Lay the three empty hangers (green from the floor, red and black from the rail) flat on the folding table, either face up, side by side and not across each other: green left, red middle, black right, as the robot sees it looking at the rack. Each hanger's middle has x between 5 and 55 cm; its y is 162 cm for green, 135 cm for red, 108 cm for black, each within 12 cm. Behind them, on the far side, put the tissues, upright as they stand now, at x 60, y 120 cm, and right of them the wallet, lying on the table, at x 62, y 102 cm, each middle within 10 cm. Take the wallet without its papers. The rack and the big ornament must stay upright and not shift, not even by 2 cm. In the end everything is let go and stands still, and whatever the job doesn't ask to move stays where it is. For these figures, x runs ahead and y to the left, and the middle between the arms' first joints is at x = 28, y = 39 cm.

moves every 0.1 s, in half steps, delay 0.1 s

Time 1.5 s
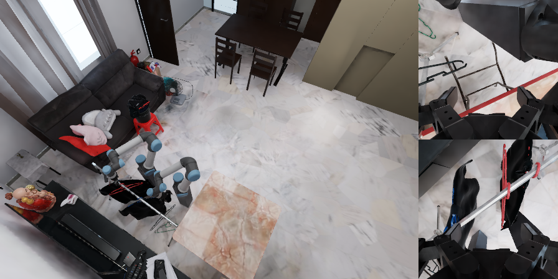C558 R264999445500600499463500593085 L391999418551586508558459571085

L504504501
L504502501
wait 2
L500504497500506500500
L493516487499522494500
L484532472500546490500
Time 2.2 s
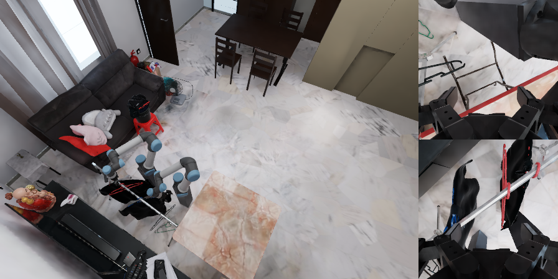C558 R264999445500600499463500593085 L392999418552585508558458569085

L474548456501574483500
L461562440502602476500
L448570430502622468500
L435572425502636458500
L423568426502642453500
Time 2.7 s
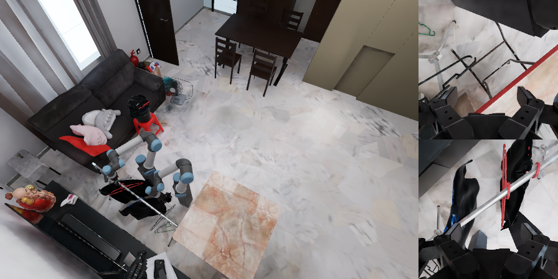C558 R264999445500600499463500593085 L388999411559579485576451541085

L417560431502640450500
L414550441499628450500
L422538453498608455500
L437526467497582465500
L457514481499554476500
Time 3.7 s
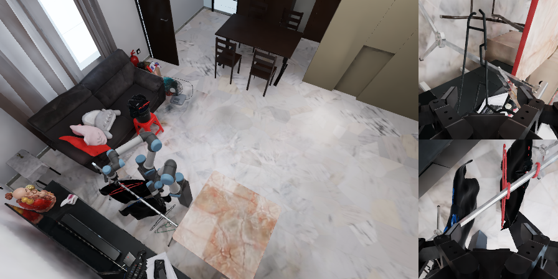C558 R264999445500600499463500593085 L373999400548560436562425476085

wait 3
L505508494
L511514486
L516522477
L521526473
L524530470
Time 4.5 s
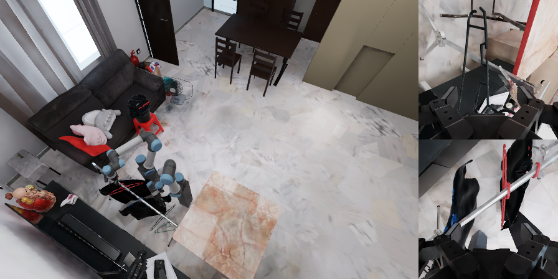C558 R264999445500600499463500593085 L373999399547561436562426475085

L525530469499500502500
L524528470
L520524475
L520522478
L519520479
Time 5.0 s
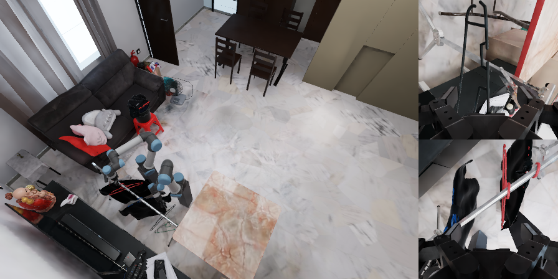C558 R264999445500600499463500593085 L376999394546561435563426476085

L519520479
L518518481
L518516481
L517516482
L515514484498500499500
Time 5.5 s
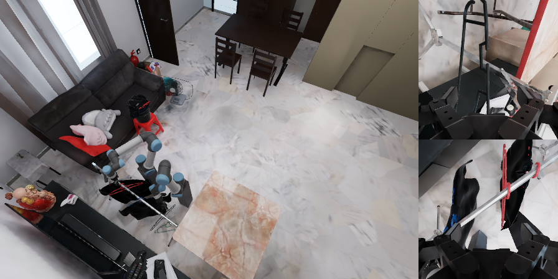C558 R264999445500600499463500593085 L378999392546561435563426476085

L514514486
L513512487
L512510489
L510510490
L509508492
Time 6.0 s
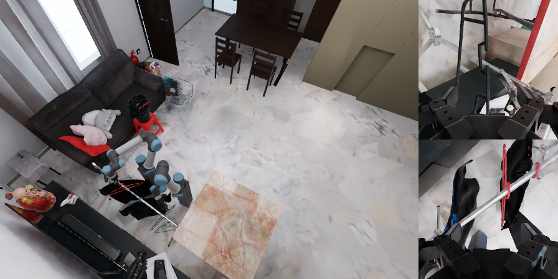C558 R264999445500600499463500593085 L380999390546560435563426476085

L509508492
L509508492
L508508493
L508506493
L508506493
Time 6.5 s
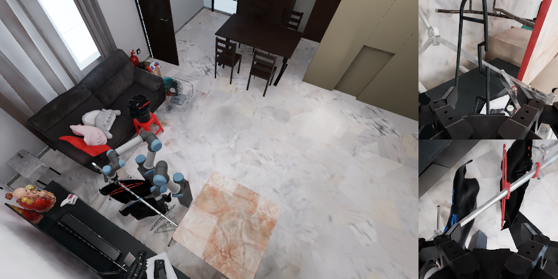C558 R264999445500600499463500593085 L381999388546560435563426476085

L508506493
L508506493
L508506493
L508506493
L508506493
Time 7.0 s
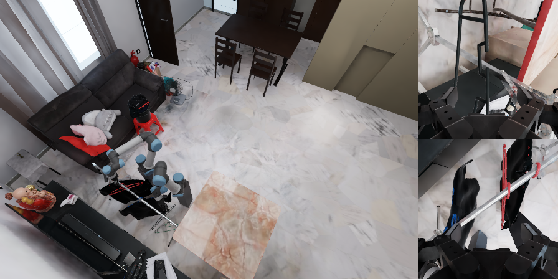C558 R264999445500600499463500593085 L381999388546560435563426476085

L508506493
L507506495
L507504495
L505502497
L504502498
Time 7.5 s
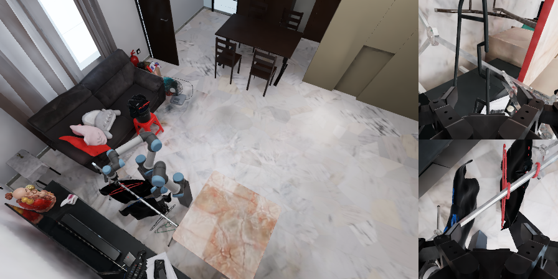C558 R264999445500600499463500593085 L382999387546560435563426476085

L504502498
hold
hold
hold
L500500500499500502460
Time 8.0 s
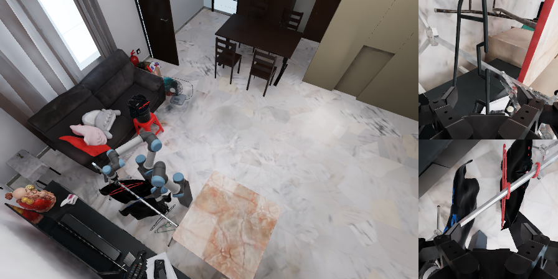C558 R264999445500600499463500593085 L382999387546560435563426476085

L500500500499500502460
L500500500499500502460
hold
L499500502500500500460
L497500500500500500460
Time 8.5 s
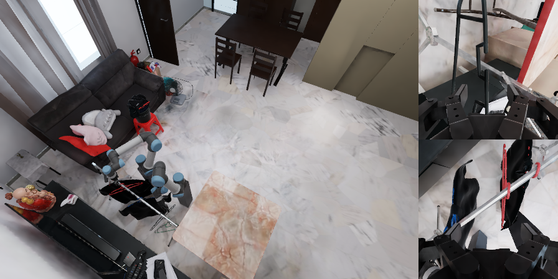C558 R264999445500600499463500593085 L382999387546560435563426477051

L497500500500500500460
L499500502500500500460
L499500502500500500465
L499500502500500500479
L500500500500500500493
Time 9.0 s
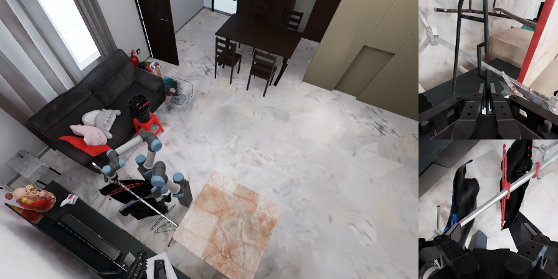C558 R264999445500600499463500593085 L382999387546560434563426477006

L500500500500500500494
L500500500500500500494
L500500500500500500494
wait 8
L500486500
L500472500
L500460503
L503452505
L513450518
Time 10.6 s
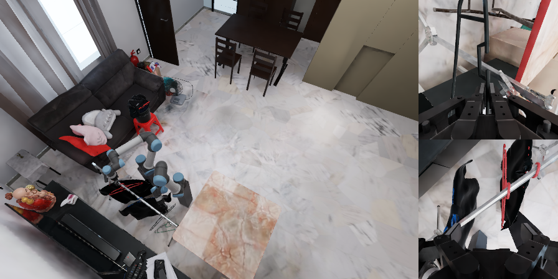C558 R264999445500600499463500593085 L382999387546560434563426477005

L525448530
L523460526
L519472521
L513484513
L508492506
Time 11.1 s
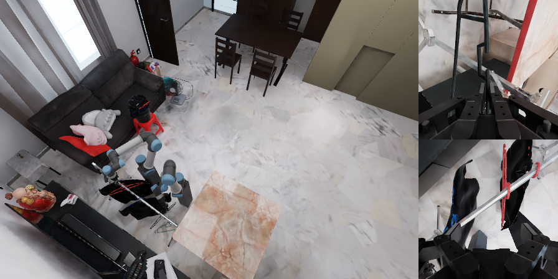C558 R264999445500600499463500593085 L385999390546560434563426477005

L505496504
hold
hold
hold
L503502502500496503494
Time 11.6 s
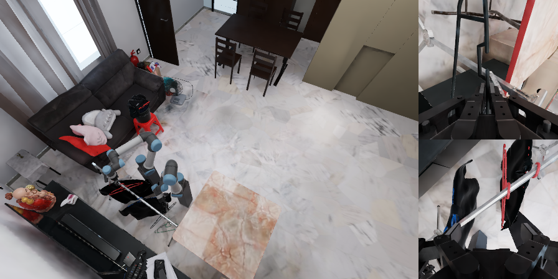C558 R264999445500600499463500593085 L385999391546560434563426477005

L504506514505484509494
L508510532512466520494
L508514555521446532494
L502512578526424544494
L491506601533404555494
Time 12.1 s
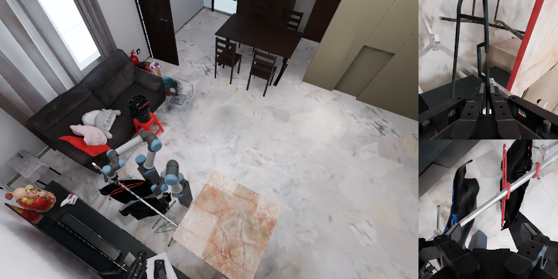C558 R264999445500600499463500593085 L387999394549566443570431481005

L473492617538390561494
L454472627543378565494
L432448630546374565494
L415424626550374563494
L404402618551380558494
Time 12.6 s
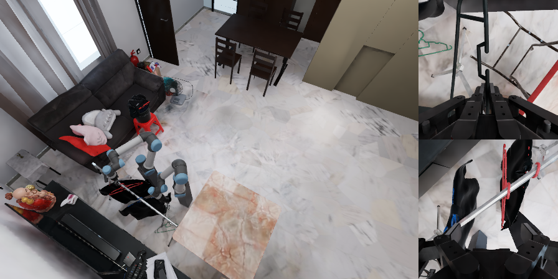C558 R264999445500600499463500593085 L383999411545588486589457517005

L400388602549390554494
L405382583545404546494
L417390562538420538494
L438410543529442528494
L458438523518462519494
